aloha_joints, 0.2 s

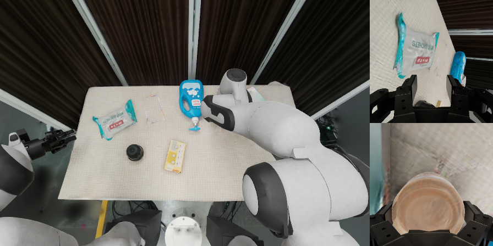R joints 12 33 0 -110 0 143 105, 613 -127 48, 0 0 -100, -66 75 0, 85. L joints 20 23 41 -131 -73 96 17, 393 530 146, 64 -61 -47, 34 -33 88, 40. Camera 205 12 908, 37 4 -93, 10 -99 0
[0.341, 0.399, 0.716, -2.289, -1.280, 1.676, 0.305, 0.47, 0.204, 0.585, -0.007, -1.919, 0.008, 2.500, 1.831, 1.00]

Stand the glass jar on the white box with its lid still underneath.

[0.341, 0.399, 0.716, -2.289, -1.280, 1.676, 0.305, 0.47, 0.204, 0.584, -0.007, -1.920, 0.008, 2.500, 1.831, 0.53]
